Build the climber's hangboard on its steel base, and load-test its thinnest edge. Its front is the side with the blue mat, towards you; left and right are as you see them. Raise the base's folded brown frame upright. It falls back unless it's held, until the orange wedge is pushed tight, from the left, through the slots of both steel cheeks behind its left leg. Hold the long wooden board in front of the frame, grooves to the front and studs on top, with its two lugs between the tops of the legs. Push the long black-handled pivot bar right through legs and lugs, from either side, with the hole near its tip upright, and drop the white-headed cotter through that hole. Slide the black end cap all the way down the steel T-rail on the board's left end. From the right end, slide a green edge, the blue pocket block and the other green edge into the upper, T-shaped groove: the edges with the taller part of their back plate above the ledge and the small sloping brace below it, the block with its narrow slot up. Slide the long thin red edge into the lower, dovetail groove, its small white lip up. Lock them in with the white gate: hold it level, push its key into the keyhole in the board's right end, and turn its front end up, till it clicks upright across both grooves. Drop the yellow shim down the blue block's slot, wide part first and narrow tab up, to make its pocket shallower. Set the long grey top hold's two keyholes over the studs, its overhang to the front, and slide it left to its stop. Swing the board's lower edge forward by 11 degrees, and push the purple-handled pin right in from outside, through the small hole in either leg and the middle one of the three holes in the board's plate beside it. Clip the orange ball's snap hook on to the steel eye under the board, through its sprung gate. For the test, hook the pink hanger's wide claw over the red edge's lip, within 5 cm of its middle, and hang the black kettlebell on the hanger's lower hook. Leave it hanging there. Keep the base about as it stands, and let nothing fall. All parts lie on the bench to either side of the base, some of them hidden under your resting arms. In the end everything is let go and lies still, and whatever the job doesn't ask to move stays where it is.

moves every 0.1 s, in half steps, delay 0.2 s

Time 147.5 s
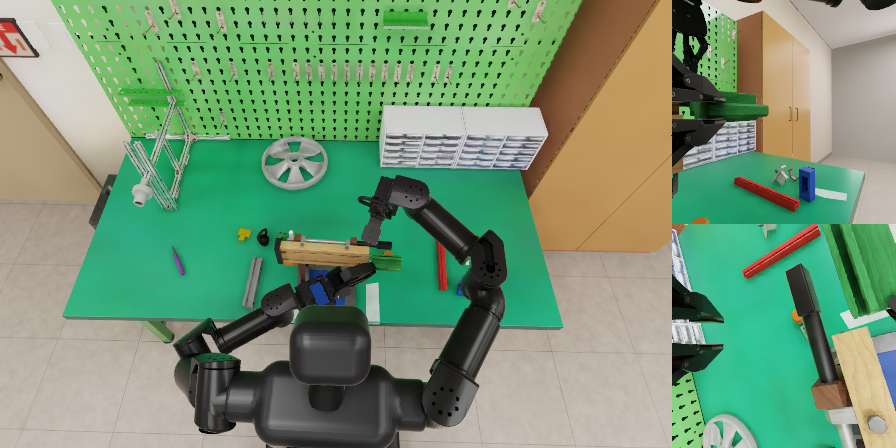C558 R532781440508593537406495534023e582729355 L524794395590498543501600502018e401792323

L488502503
L488502503
L491500501
L493500504
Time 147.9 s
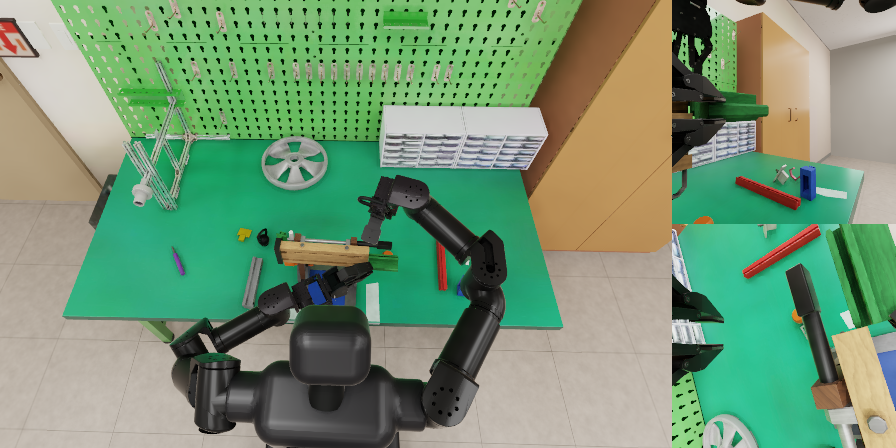C558 R532781440508593537406495534023e582729355 L523794395590498543501600502018e399792323

L493502504
L494502506
L494502506
L494500506
L494500506
L496500505
L496500505
L498500504
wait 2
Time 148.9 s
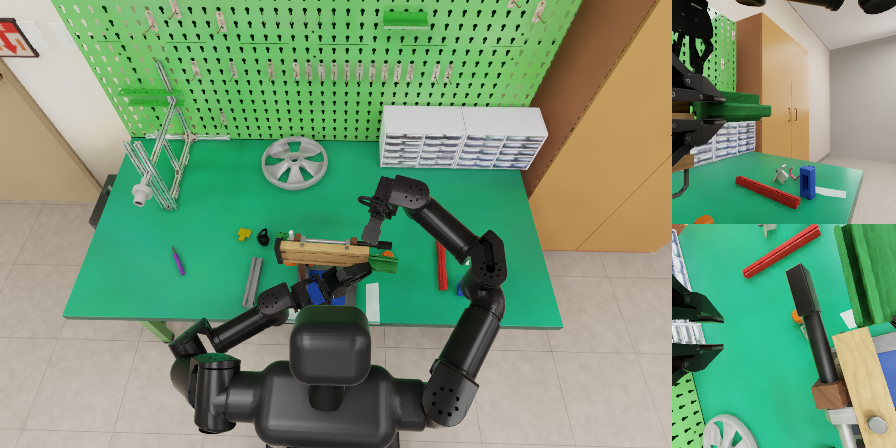C558 R532781440508593537406495534023e582729355 L522794396590498543501600502018e399791322

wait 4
L506500499500498500490
L512500500500494500490
L515500498
L514500496500492500490
L512500497500486500490
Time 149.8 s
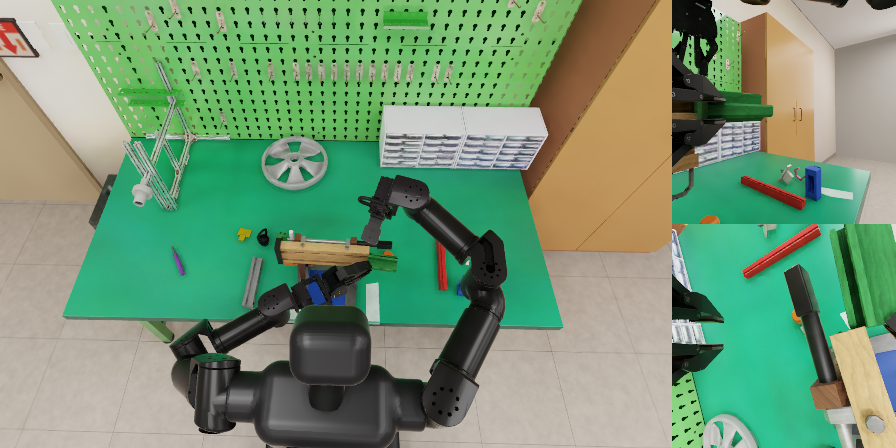C558 R532781440508593537406495534023e582729355 L522794397589498546501600502018e400793322

L510502494499492498490
L508502490
L508500490
L508500490
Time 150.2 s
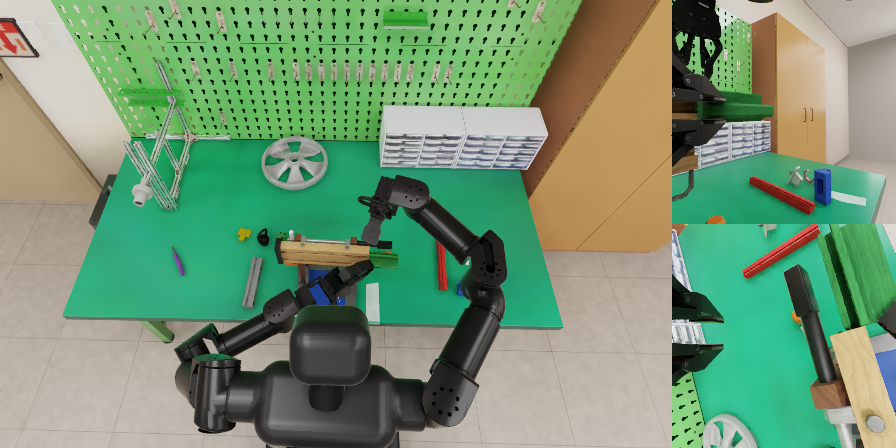C558 R532781440508593537406495534023e582729355 L523794398585498552501600502018e402795320

L508500490
L508500490
L506500491
L505500492
L504500495
L502500496
hold
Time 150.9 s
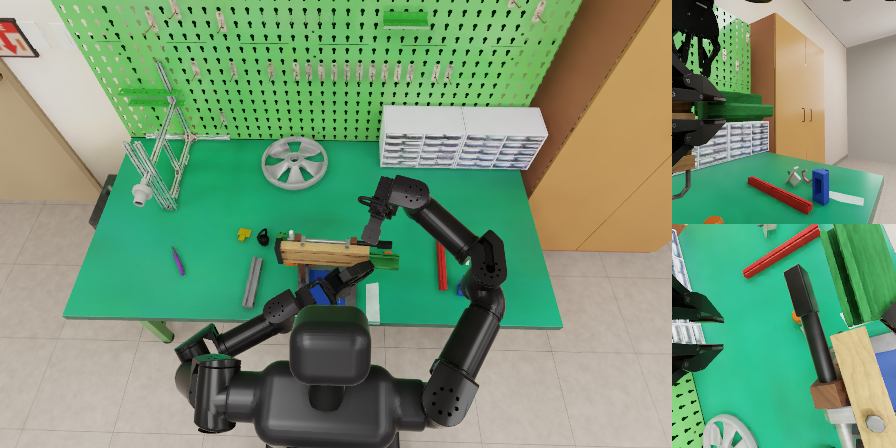C558 R532781440508593537406495534023e582729355 L523794397586498552501600502018e402795320

hold
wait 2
L500502500498496501490
L498502501498494501490
L497500499
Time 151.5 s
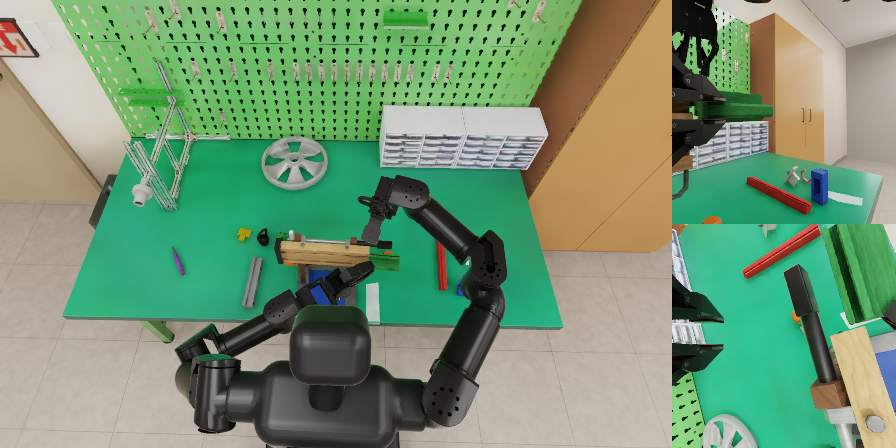C558 R532781440508593537406495534023e582729355 L523794397585498552501600502018e402795320

L493500500
L489500502
L485500502
L489500505
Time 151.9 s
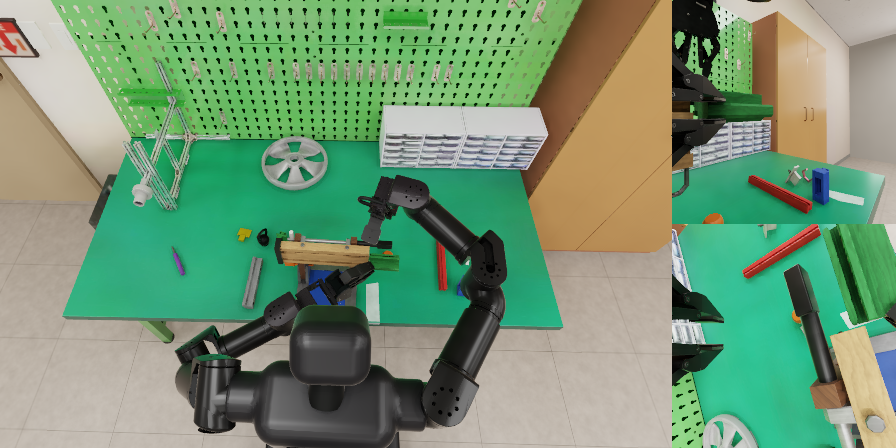C558 R532781440508593537406495534023e582729355 L523794396585499553501600502018e402795319

L493500504
L493500507
L493500507
L493500507
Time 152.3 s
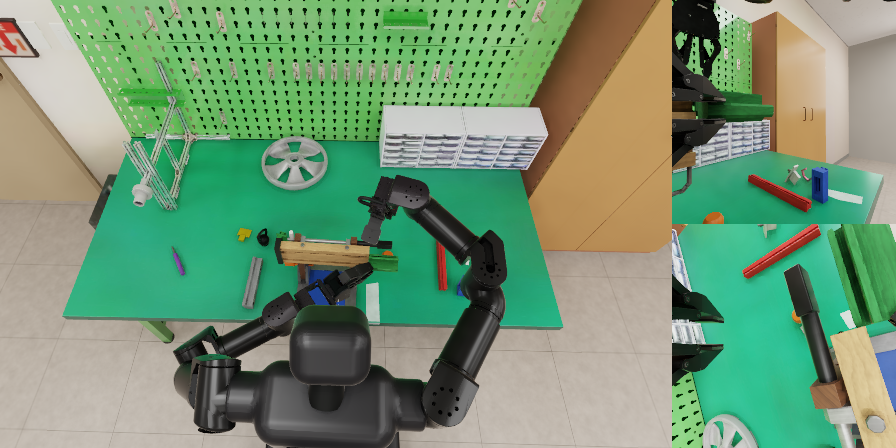C558 R532781440508593537406495534023e582729355 L522794396585499553501600501018e401795318

L493500507
L494500506
L494500506
L496500505
L496500505
L498500504
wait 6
L509500499
L513500499
L515500498
L516498495500498500490
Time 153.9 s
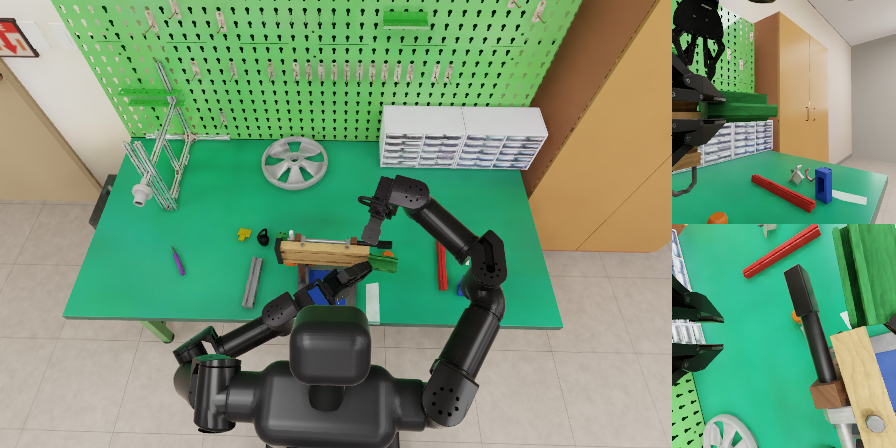C558 R532781440508593537406495534023e582729355 L522794397584499554501600502018e401795318

L514498496500494500490
L515498493499492498490
L516498492501492497490
L510500489
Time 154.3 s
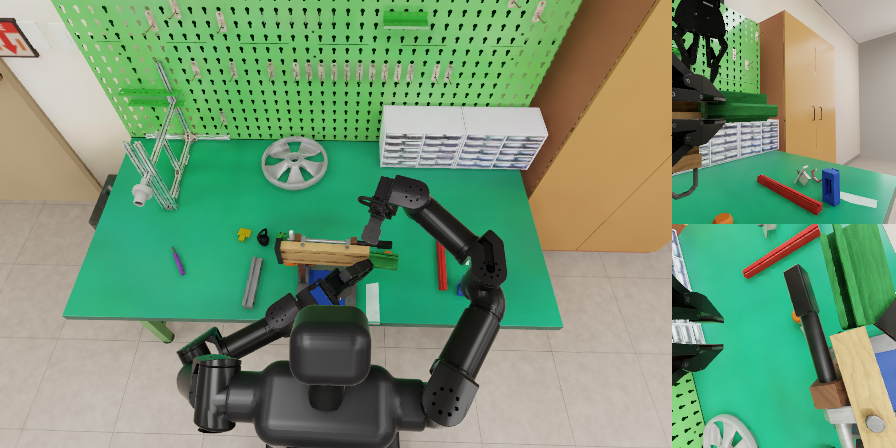C558 R532781440508593537406495534023e582729355 L522794399581499558500600502018e404796318

L504500488
L503498489
L505498490
L506498491
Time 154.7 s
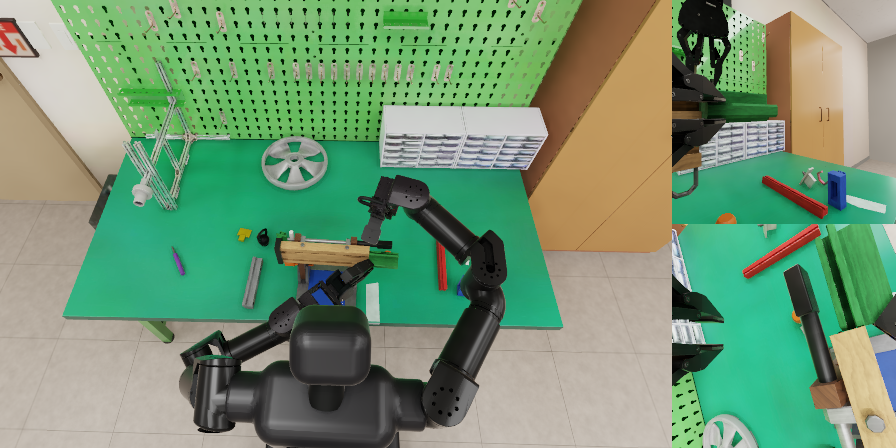C558 R532781440508593537406495534023e582729355 L523794399579498561500600503018e405798317

L506498491
L505498492
L505498492
L506498494
L506498494
L504498495
L503500498
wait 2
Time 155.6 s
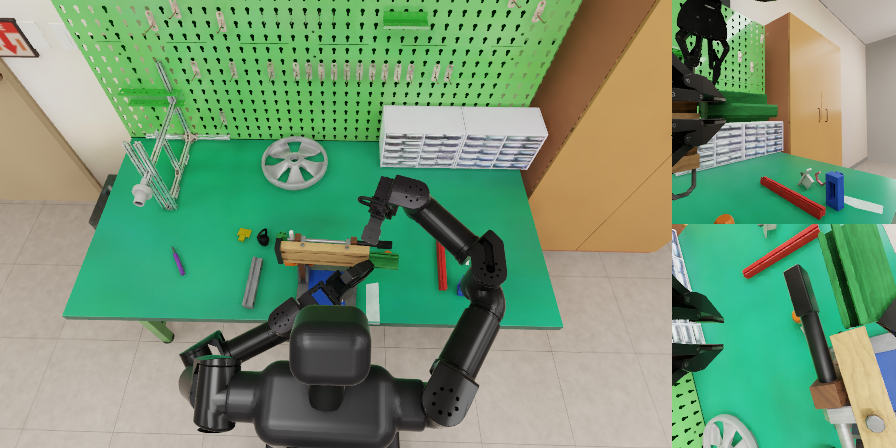C558 R532781440508593537406495534023e582729355 L523794398580498561501600503018e405798316

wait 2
L501500497500498500490
L501500494500496500490
L503500493
L502500496
L497500499
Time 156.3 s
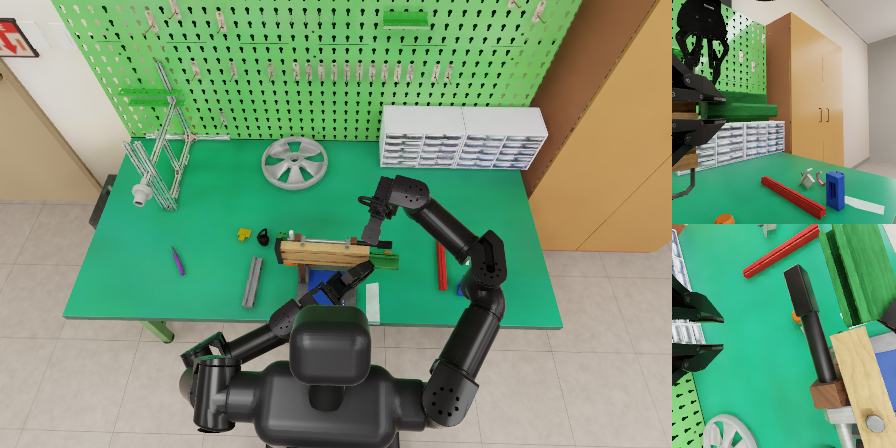C558 R532781440508593537406495534023e582729355 L523794397579498562501600502018e405798316

L494500501
L491500501
L489500502
L491498501
L491498501
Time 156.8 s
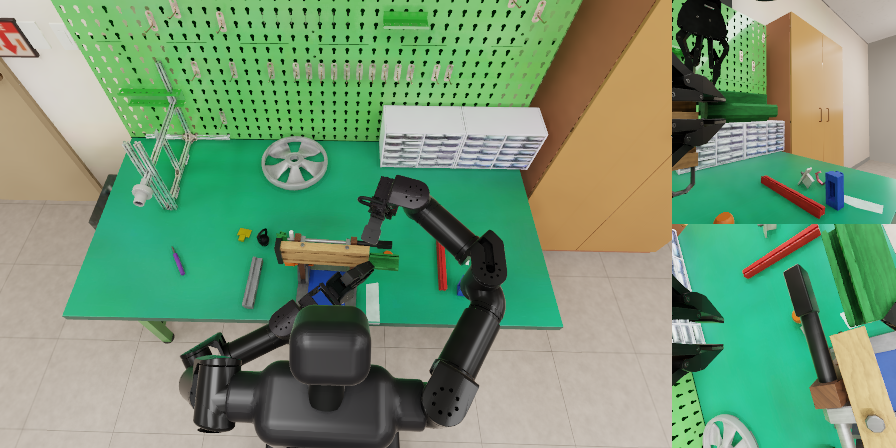C558 R532781440508593537406495534023e582729355 L523794397579498562501600502018e405798315

L494500501
L497500502
hold
hold
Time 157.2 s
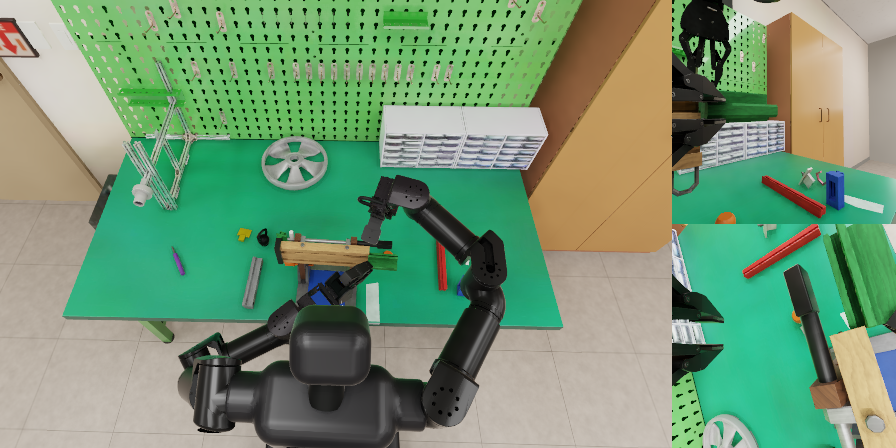C558 R532781440508593537406495534023e582729355 L522794397579498562501600502018e404798315

L492500502
L488500503500496500490
L482500502
L477500505
L474500507
L473500510
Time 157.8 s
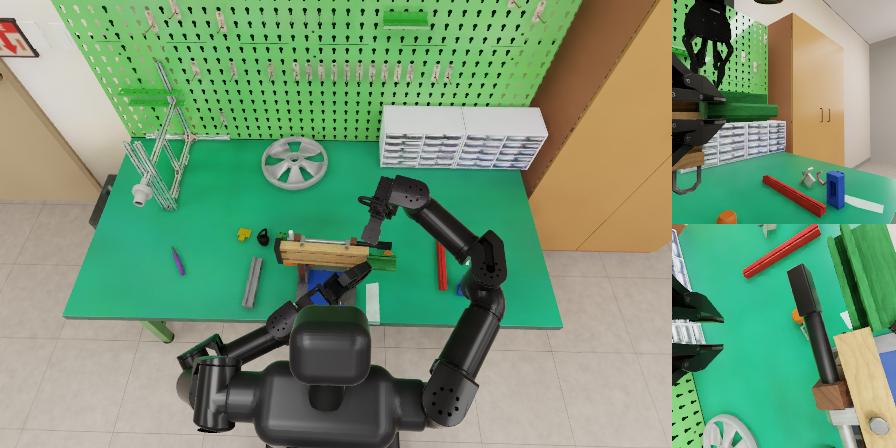C558 R532781440508593537406495534023e582729355 L521794396578498562501600502018e403798314

L477500509
L477500512
L475500513
L475500513
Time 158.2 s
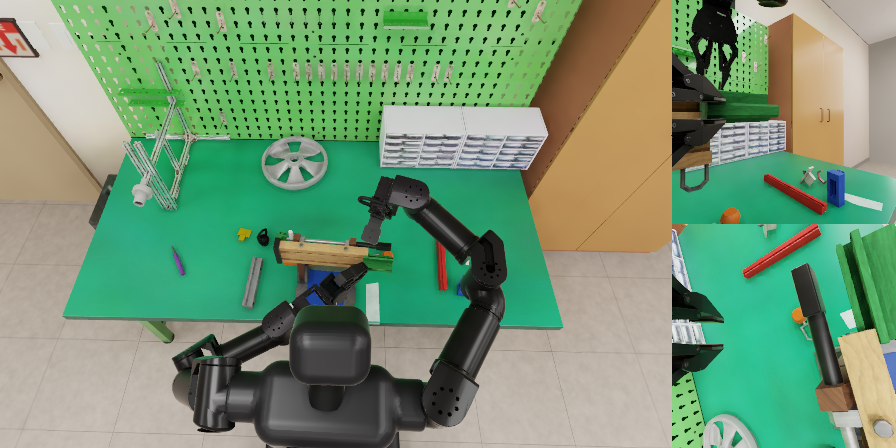C558 R532781440508593537406495534023e582729355 L518794396579498562501600502018e401797313

L480500513
L484500512
L487500513
L487500513
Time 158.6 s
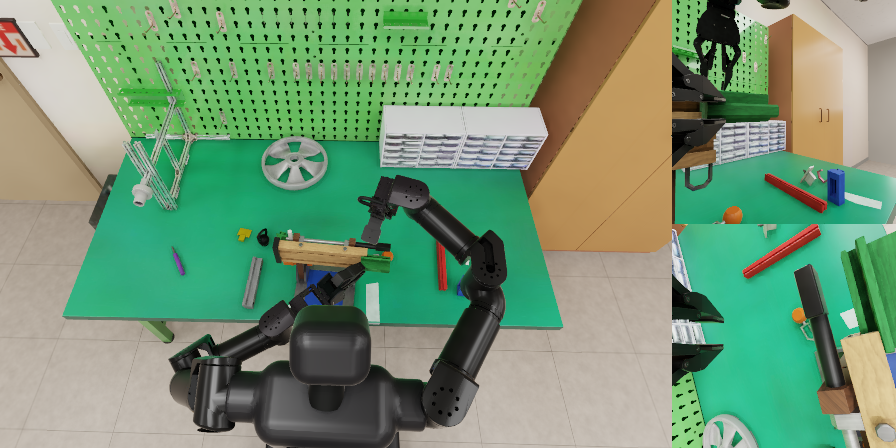C558 R532781440508593537406495534023e583729355 L516794396579498561501600502018e399796313

L487500513
L488500512
L488500512
L490500511
L490500511
L490500511
L490500511
L491500512
L491500512
L490500511
L490500511
R504492472501496513500 L494500509500498500490
R508482444503492528500 L498500504
R514486454503496524500 L498500504
R513490452502496522507 L498500508
R504486439504492530507 L500500512500496500490
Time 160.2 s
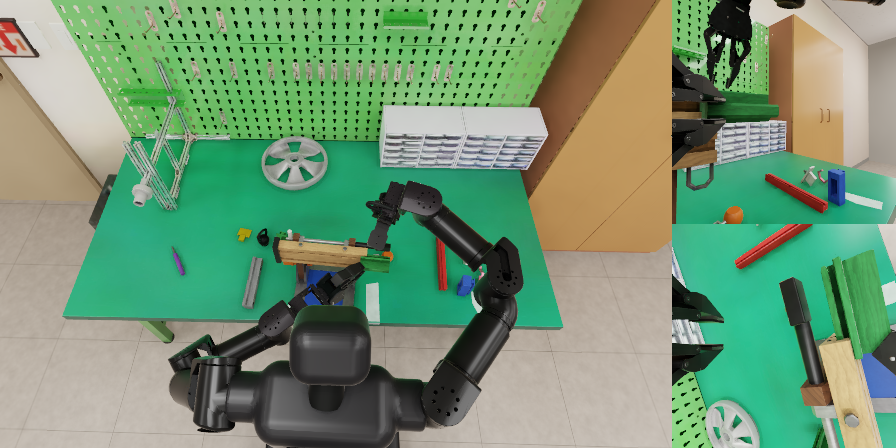C558 R532778434497592539406484531023e591730350 L516794396579498562502600502018e399796313

R513488452504496521506 L500500512
R514490449502496522506 L501500513500494500490
R506486438503492531500 L501500513500492500490
R516490453502496522500 L500500512
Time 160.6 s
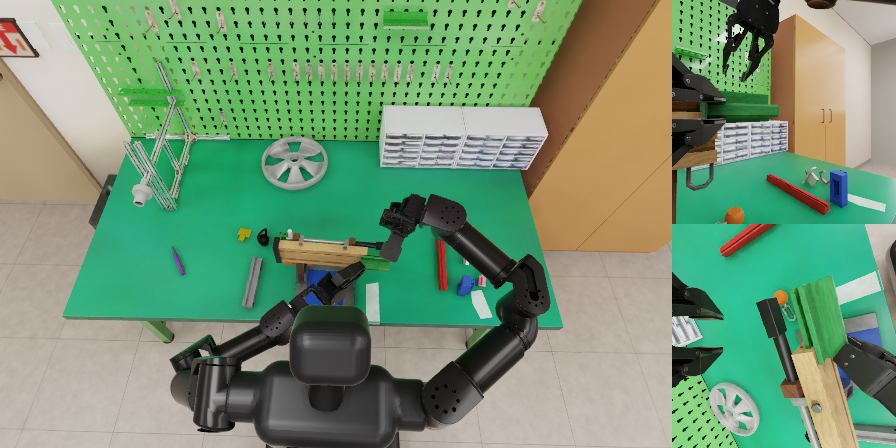C558 R533775424479589541409467527030e604732340 L516794397578498563502600502018e400796313

R515490451502496522505 L500500512500496500490
R506484438504494530500 L501500513501494502490
R516490453504496521500 L500500512
R512500455502496522505 L500500507
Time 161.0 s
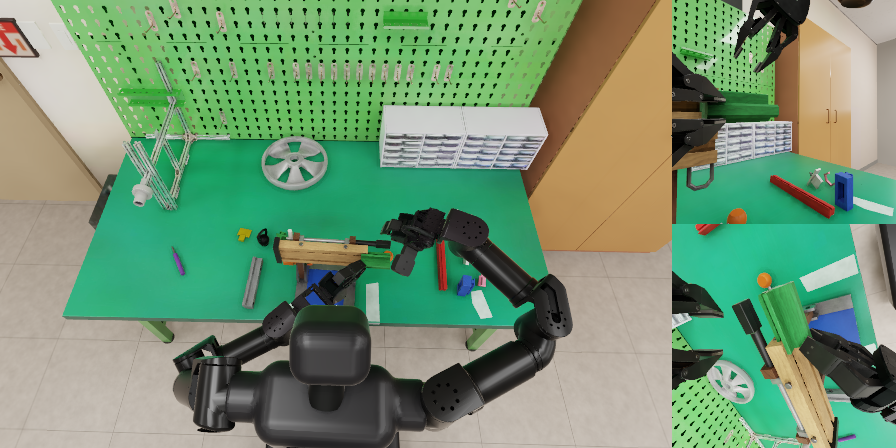C558 R534772413460582541417449521035e613734328 L516794398576497565502600502018e401797313

R508500448504492533505 L499500506
R515510448503492536500 L498500501
R516520457501494537500 L495500496500500500490
R511532465501494537500 L496500498
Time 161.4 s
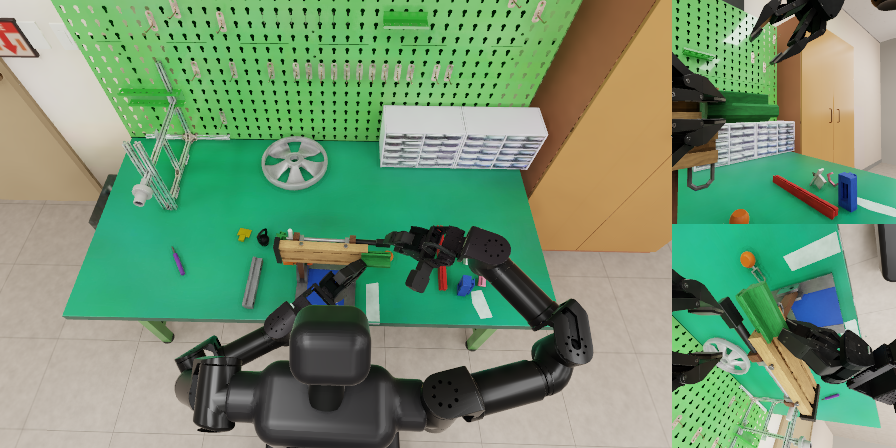C558 R535770403442570542428432515041e620735315 L517794399575498566501600502018e402798313

R514540470502492534500
R514548477502492534500
R511552484501494537500
R510558487499492536500
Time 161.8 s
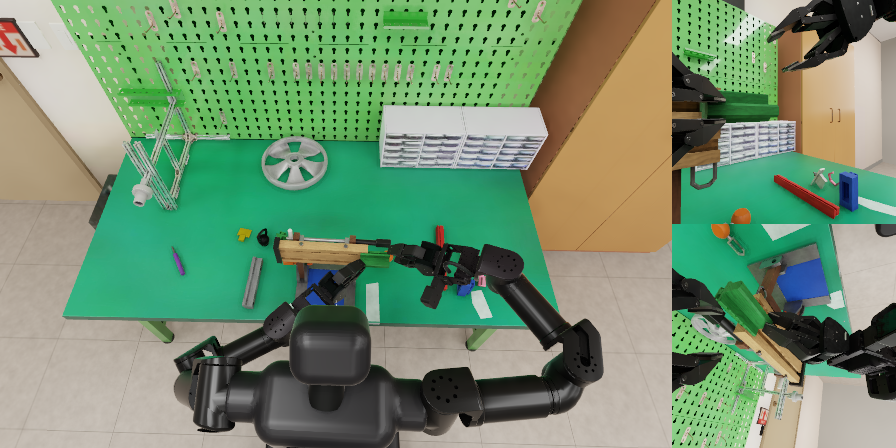C558 R536774397423549540449414507041e623737305 L516794399575498566501600502018e402798313

R509560488500492535500
R505556492501492532500
R502550492498494527500
R501540494499496522500
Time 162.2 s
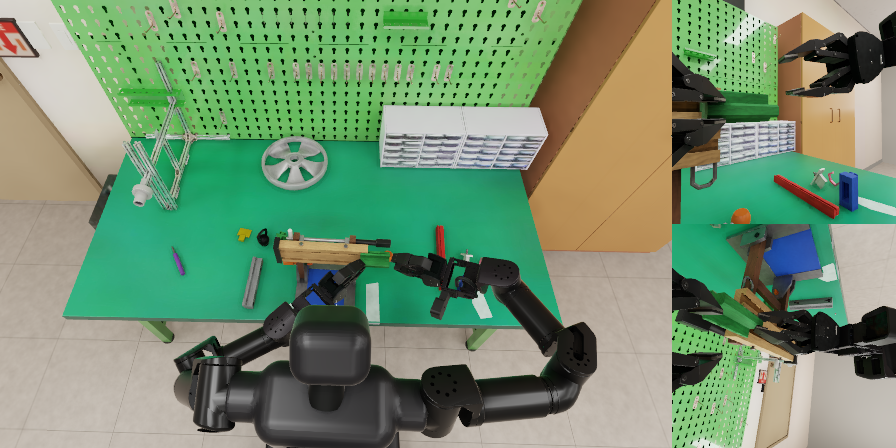C558 R538782395410526536473404501041e623741306 L516794399575498566501600502018e402798313

R501528494500496512500
R501522497499496510500
R502518499500498512500
R500522496500498512500e492526510
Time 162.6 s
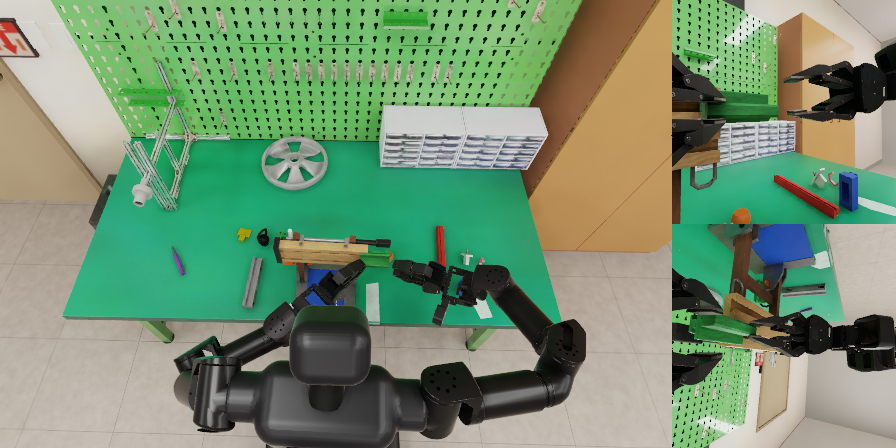C558 R539788394406513533486401499041e621745310 L516794399575498566501600502018e402798313

R500522496500498512500e491526508
R500520496498498513500
R500522496499496510500
R499514498500498507500
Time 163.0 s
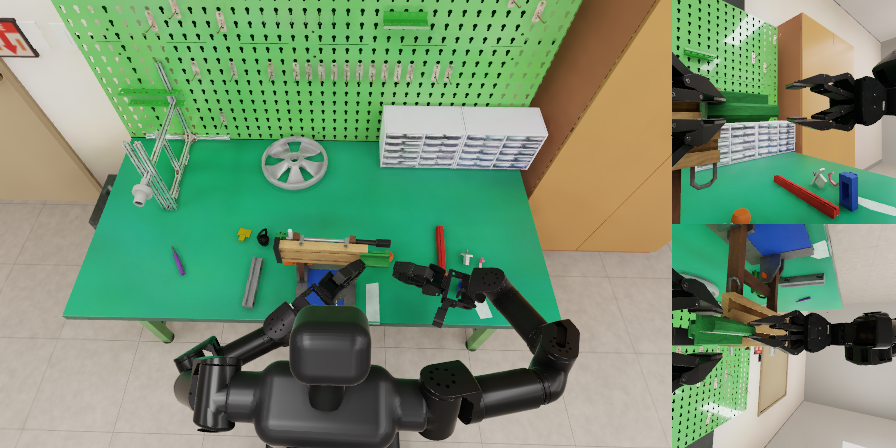C558 R539791393405504531495400498041e620749312 L516794399575498566501600502018e402798313

R499510498
R499506498
hold
hold
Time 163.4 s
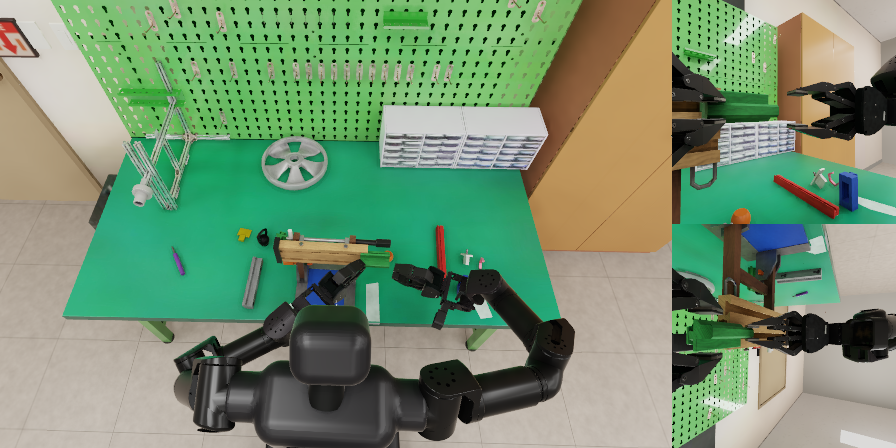C558 R539793393405500530499400498041e619751313 L516794399575498566501600502018e402798313

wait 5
R481500507
R464500515
R467500511
R474500507498500501500
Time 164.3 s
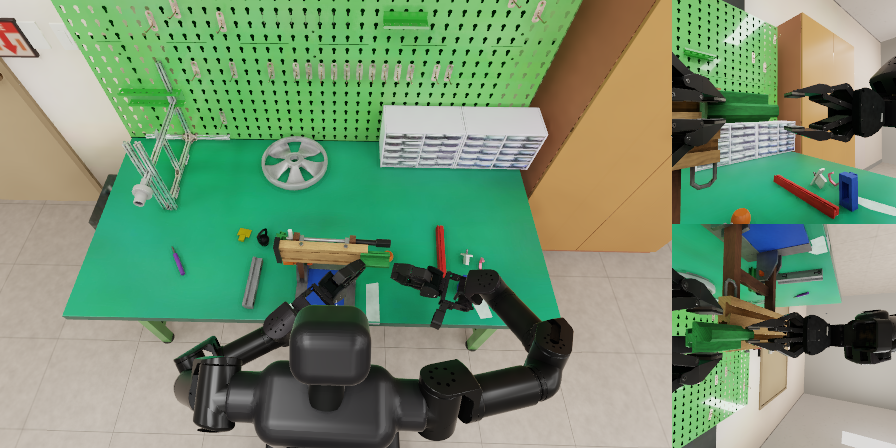C558 R537794394405500531499400498041e618752314 L516794399575498566501600502018e402798313

R475500509
R475500506
R480500505
R488500503
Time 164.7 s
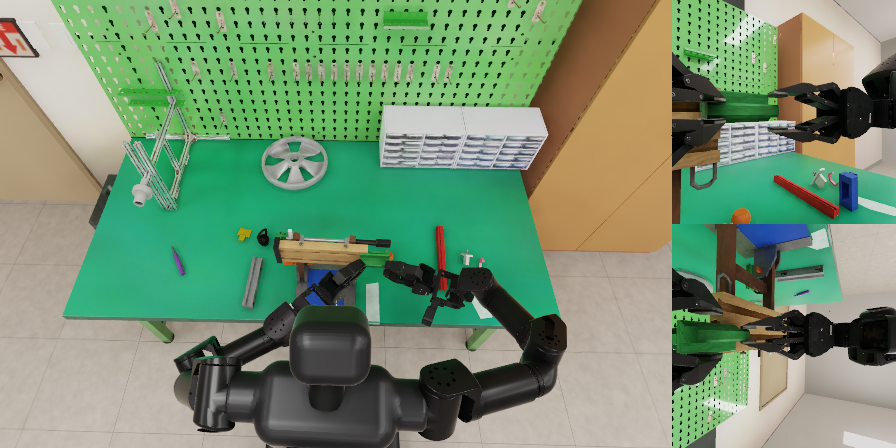C558 R532794396405500531499400499041e617753316 L516794399575498566501600502018e402798313

R488498503
R486498504
R483498503
R484498505
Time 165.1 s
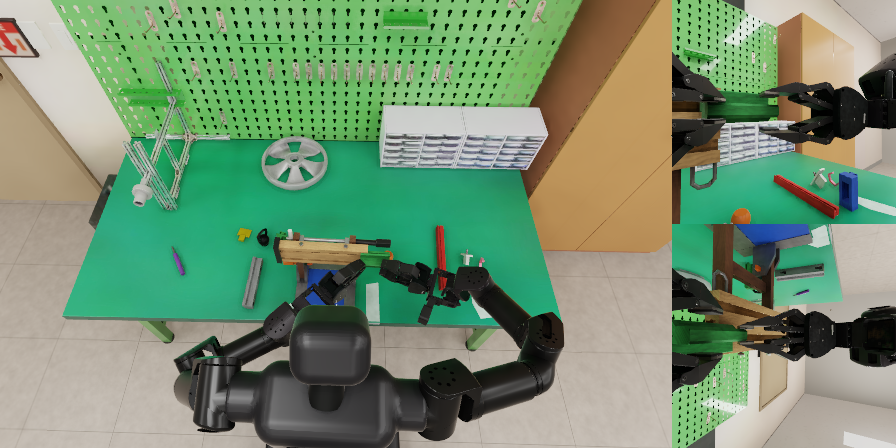C558 R529794397405500531499400499041e616754317 L516794399575498566501600502018e402798313

R489500502
R496498500500500500466
R498498501499500498466
R500500500499500498476
